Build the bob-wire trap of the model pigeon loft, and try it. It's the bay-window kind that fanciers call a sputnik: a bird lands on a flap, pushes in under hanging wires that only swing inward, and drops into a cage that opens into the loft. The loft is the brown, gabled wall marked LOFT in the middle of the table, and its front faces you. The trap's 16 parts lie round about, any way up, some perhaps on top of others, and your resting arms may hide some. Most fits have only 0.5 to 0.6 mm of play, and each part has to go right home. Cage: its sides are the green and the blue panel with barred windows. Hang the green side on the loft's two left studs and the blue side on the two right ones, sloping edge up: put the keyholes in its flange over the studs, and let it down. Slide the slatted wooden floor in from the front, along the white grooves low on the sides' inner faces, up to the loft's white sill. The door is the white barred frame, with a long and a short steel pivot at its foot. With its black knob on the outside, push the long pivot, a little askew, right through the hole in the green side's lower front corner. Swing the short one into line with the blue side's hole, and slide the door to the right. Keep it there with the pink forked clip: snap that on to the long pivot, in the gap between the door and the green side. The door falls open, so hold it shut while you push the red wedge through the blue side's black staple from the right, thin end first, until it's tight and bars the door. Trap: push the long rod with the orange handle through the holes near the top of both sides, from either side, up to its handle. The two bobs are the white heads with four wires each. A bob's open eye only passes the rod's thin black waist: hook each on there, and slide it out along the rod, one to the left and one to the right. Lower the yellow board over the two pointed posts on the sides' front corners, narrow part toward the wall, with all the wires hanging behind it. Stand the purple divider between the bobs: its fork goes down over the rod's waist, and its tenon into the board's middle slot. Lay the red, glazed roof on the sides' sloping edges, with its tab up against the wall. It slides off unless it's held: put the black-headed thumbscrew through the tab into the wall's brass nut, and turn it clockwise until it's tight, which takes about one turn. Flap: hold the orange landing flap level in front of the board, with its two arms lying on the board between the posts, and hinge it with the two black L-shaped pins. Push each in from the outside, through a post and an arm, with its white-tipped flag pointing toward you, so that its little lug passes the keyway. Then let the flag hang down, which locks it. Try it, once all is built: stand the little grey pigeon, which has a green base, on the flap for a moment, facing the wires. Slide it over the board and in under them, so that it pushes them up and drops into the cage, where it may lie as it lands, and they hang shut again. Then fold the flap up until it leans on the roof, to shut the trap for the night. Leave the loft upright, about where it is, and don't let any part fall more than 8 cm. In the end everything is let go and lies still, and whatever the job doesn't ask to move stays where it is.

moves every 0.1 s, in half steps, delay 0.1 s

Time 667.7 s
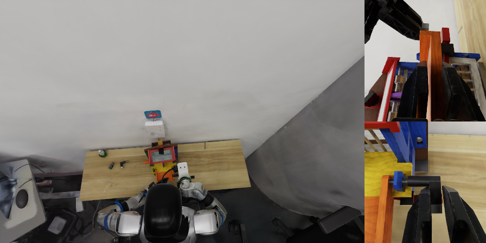C564 R502766308490571569599498516011e543742254 L484768294578499563501600500010e420735249

hold
hold
R496500500
R494500499
R491500500
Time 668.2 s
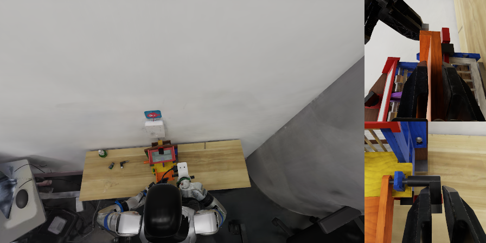C564 R502766308491571570599498515011e542742254 L484768294578499563501600500010e420735249

R491500500
R494500499
hold
hold
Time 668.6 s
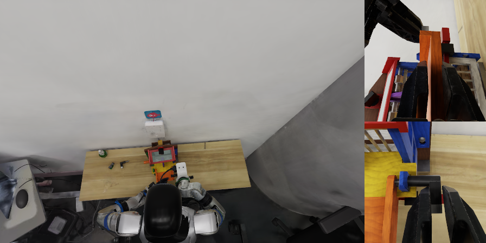C564 R501766308491571570599498516011e541743255 L484768294578499563501600500010e420735249

hold
R497500501500500500514
R497500501500500500512
R499500502500500500509
hold
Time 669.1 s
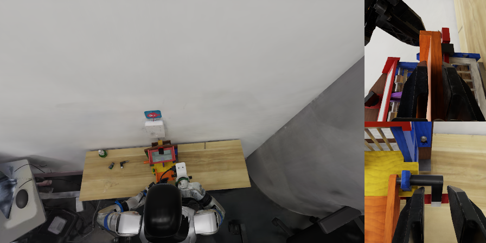C564 R500767307490571569599498516021e541743255 L484768294578499563501600500010e420735249

hold
hold
R503488490
R505480480
R504474475
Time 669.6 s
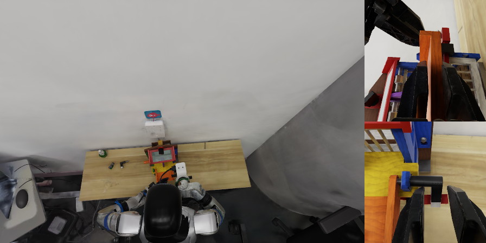C564 R501764306491571570599497516021e541743254 L484768294578499563501600500010e420735249

R503476472
R501486480
R499494488
R501500494
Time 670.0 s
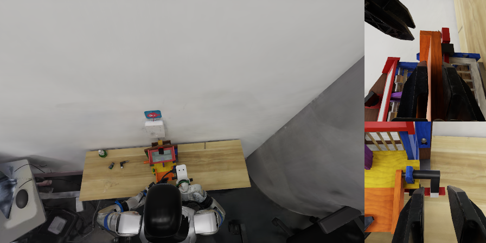C564 R501762304491570570599498516021e541743254 L484768294578499563501600500010e420735249

R500502496
R500502496
R500502496
R500502496
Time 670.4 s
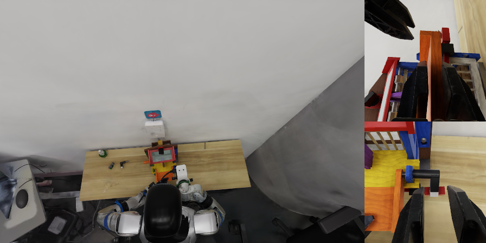C564 R501762304490571570599498516021e541743254 L484768294578499563501600500010e420735249

hold
hold
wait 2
L500500500500498500514
L500500500500498500510
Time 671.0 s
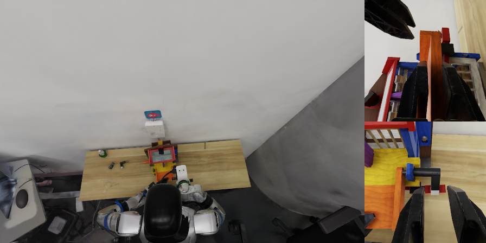C564 R501762303490571570599498516021e541743253 L484768294578499563501600500011e420735249

L500498500500500500507
hold
hold
hold
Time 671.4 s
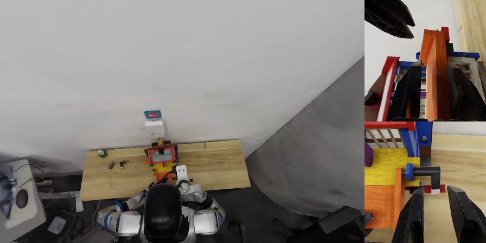C564 R501762303490571570599498516021e542743253 L484768294577500564500600500019e420735248

L487500491
L476500481
L470500476
L476498477
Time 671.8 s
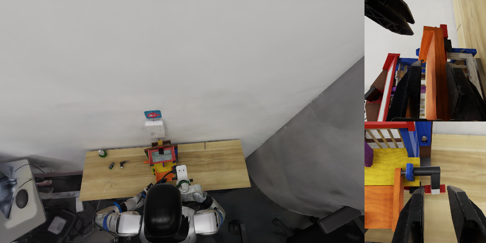C564 R501762303490571570599498516021e542743253 L480768291577500564500600500019e418733247

L478498480
L482500482
L488500488
L490500488
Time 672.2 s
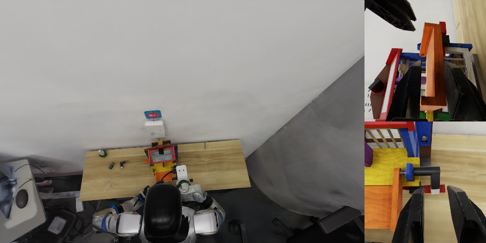C564 R501762303490571570599498516021e542743253 L477768289577499564500600500019e416732246

L488500488
L487502485
L487502485
L491502487
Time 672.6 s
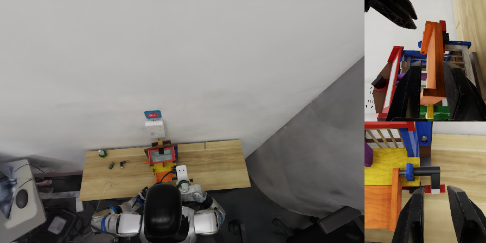C564 R501762303490571570599498516021e542743253 L475767288577499564501600501019e416731245

L496502491
L499502493
L498502495
L498502495
L498504495
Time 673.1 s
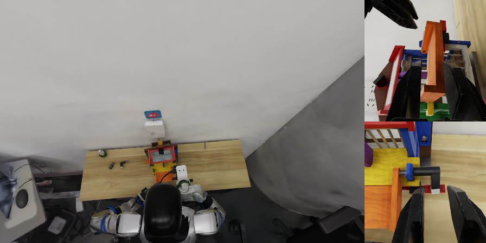C564 R501762303490571570599498516021e542743253 L474767287577499564501600501019e415730245

L500502496
L499502497
hold
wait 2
R511492519508498497479
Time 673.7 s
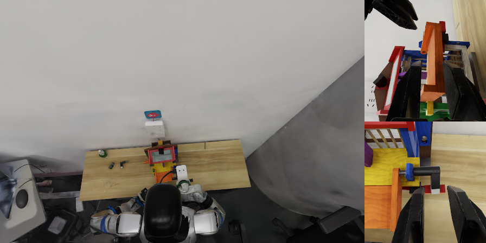C564 R501762303490571570599498516021e543742254 L474767287577499564501600501019e415730244

R522486538517496493479
R540476576529484486491
R554470603537476480500
R559496610521456484500
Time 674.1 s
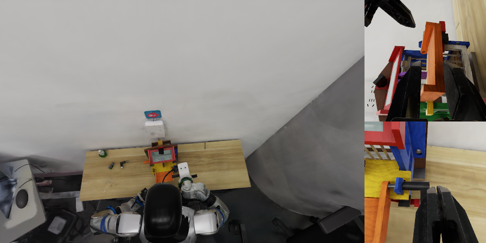C564 R508760315485562577595486529000e550736258 L474767287577499564501600501019e415730244

R548522602503440495500
R534546566479436510500
R520558532462438522500
R504556493453442532500
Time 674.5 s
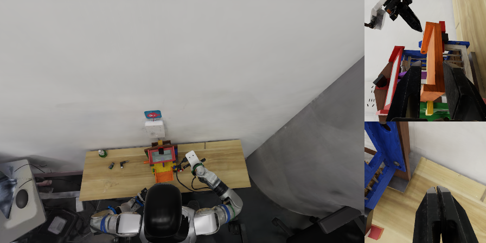C564 R512767324458568560580496560000e558727264 L474767287577499564501600501019e415730244

R498546477451446536500
R495526464454446538500
R487508462459446542500
R483492462465448539500
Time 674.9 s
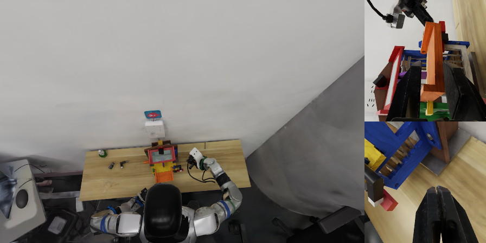C564 R508774317424563514546538580000e554724271 L474767287577499564501600501019e415730244

R487482467472452533500
R491478478482462522500
R493478487489470517500
R503486499496486507500
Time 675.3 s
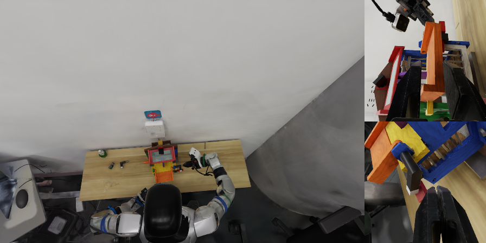C564 R505771311415551488521554582000e550724277 L474767287577499564501600501019e415730244

R505492507
R504492509
R505492512
R504492511
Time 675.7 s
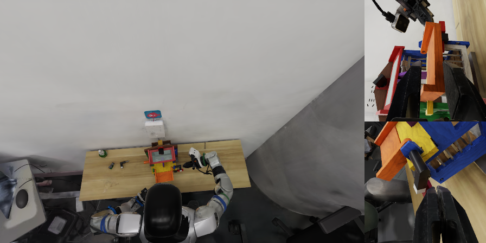C564 R505771311415550487519554582000e548724278 L474767287577499564501600501019e415730244

R505492512
R504492511
R503494508
R502496505
R500498504
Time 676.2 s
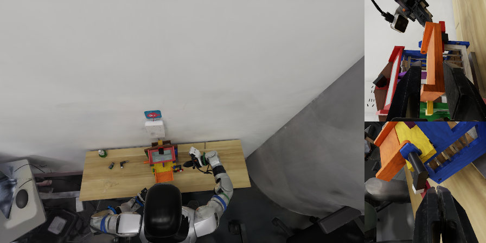C564 R506770312415551487519553582000e548724278 L474767287577499564501600501019e415730244

hold
hold
hold
hold
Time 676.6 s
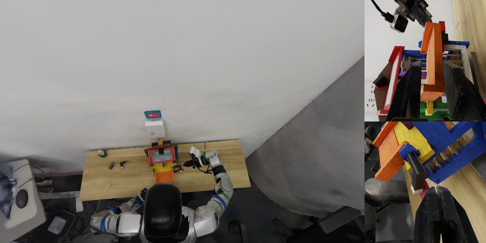C564 R506770313415551488520553582000e548724278 L474767287577499564501600501019e415730244

R490506497
R479510496
R473516496
R472518493
R482514487
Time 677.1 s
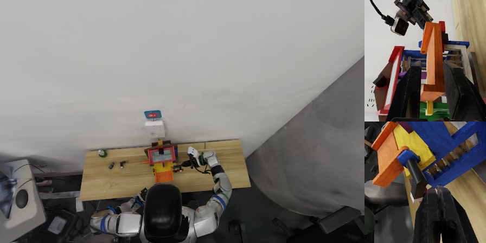C564 R502771313414550488519552583000e547725278 L474767287577499564501600501019e415730244

R491508482
R498502472
R502498470
R500494469
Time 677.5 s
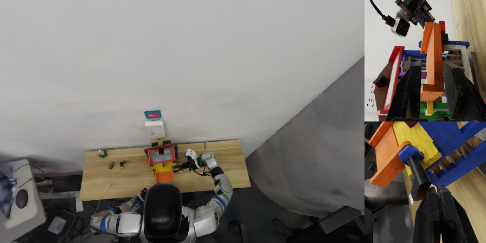C564 R502772309416552488520552583000e549725276 L474767287577499564501600501019e415730244

R495492478
R498486477
R500480473
R497484479
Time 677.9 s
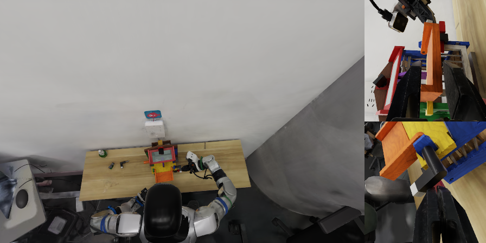C564 R503771305416552488520552583000e552725273 L474767287577499564501600501019e415730244

R495490488
R496498496
R497498496
R497498496
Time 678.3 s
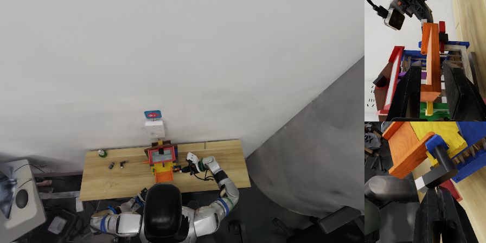C564 R502770304416552487520552583000e554724272 L474767287577499564501600501019e415730244

R497500496
hold
hold
hold
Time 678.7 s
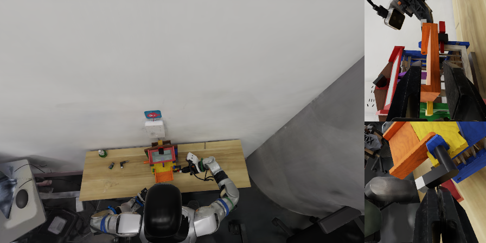C564 R502769304415551488520553583000e554724272 L474767287577499564501600501019e415730244

hold
R499482497
R500464496
R498454508
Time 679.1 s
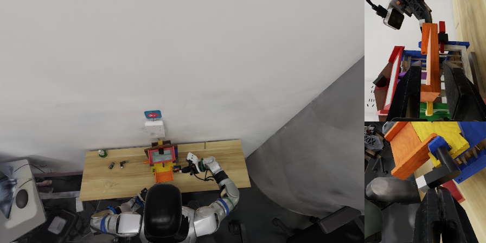C564 R502766304415551487519553583000e555723272 L474767287577499564501600501019e415730244

R495454520
R494466539
R496478549
R500504554
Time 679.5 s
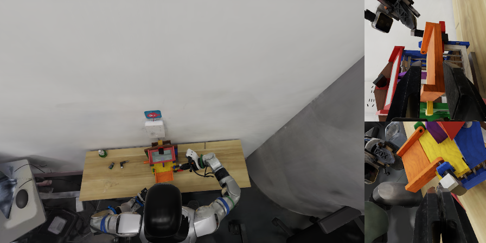C564 R500759309414549487518553583000e553721275 L474767287577499564501600501019e415730244

R504524551
R505542538501500494500
R509554527501500494500
R511558505501498494500
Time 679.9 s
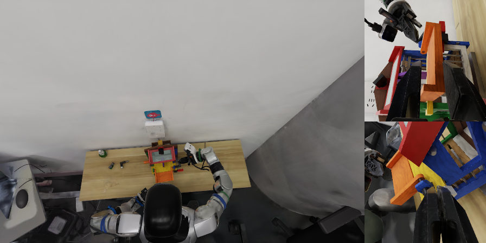C564 R498766316413548487518555582000e546723281 L474767287577499564501600501019e415730244

R516556495502500492500
R513536493504498493500
R512530486501498494500
R512532475497498492500
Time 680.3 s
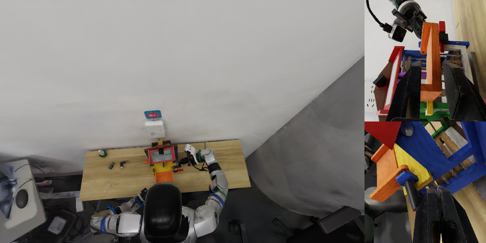C564 R499769316413548488517552583000e544724281 L474767287577499564501600501019e415730244

R512530477497498492500
R511528479494498490500
R518522487491500491500
R522518491491500491500
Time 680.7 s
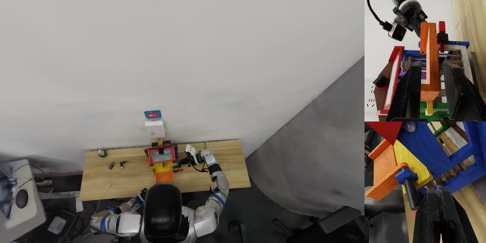C564 R499769316413548490517550585000e544725280 L474767287577499564501600501019e415730244

R522520491491500491500
R525516490493498492500
R525512490496498491500
R522504495498498495500
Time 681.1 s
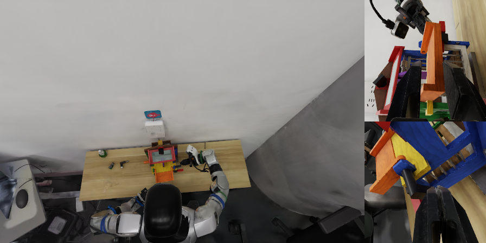C564 R503771315414549488519553583000e545725280 L474767287577499564501600501019e415730244

R521498499
R520496501
R519496503
R512500504
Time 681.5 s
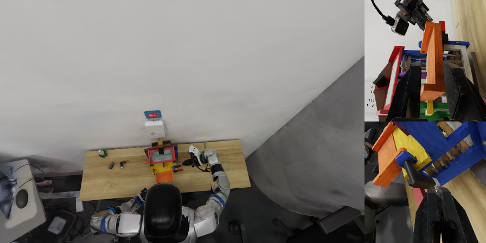C564 R505770314414549487519554582000e546724280 L474767287577499564501600501019e415730244

R507500504
R507500504
R505500503
R505500503
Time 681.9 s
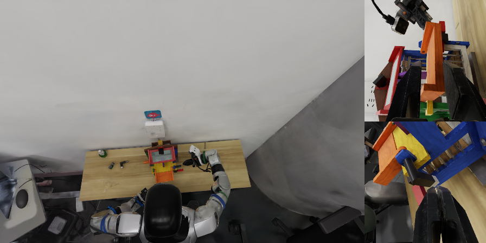C564 R505770315414549487519553582000e546724280 L474767287577499564501600501019e415730244

R504502502
R504502502
R503502499
hold
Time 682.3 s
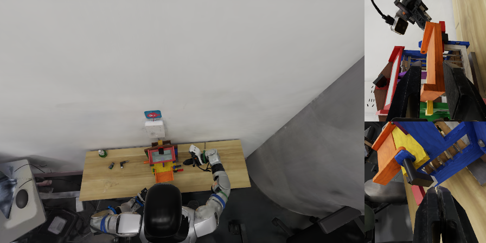C564 R506770315415550487519553583000e546724280 L474767287577499564501600501019e415730244

hold
hold
hold
L481500484
L462500468
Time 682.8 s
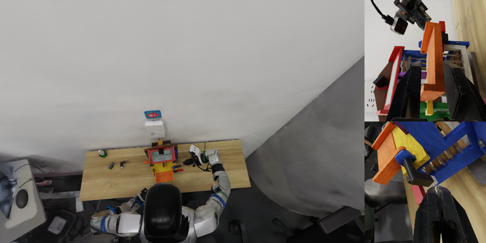C564 R506770315415551487519553583000e546724280 L474768286577499564500600500019e415729244

L453500461
L456498463
L459508484493488501530
L460516505484474505530
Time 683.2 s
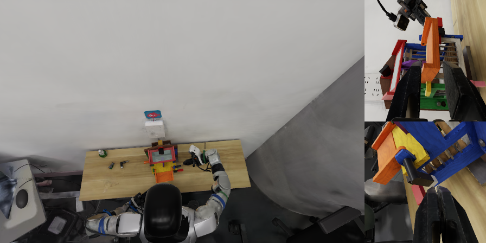C564 R506770315415551487519553583000e546724280 L466768280576501564500600499030e413726241

L446528531471448504519
L430532550463432502500
L420534558458420495500
L419532560457416488500
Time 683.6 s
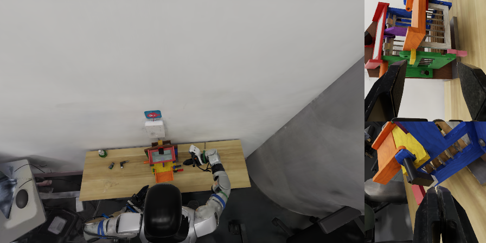C564 R506770315415551487519553583000e546724280 L455773286550517585502598479048e413725237

L416528561460412478500
L414526560463412471500
L415522554467416459500
L417520550469418454500
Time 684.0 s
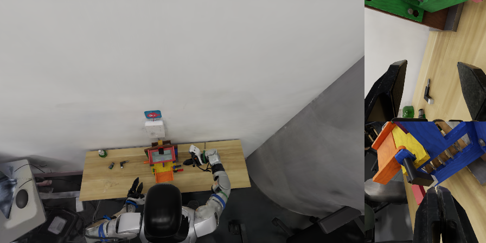C564 R506770315415551487519553583000e546724280 L442778296507535593532588465048e414728234

L419514547476422445500
L422512544480424441500
L426508541486426435500e519524494
L430508537487430431500e521524497
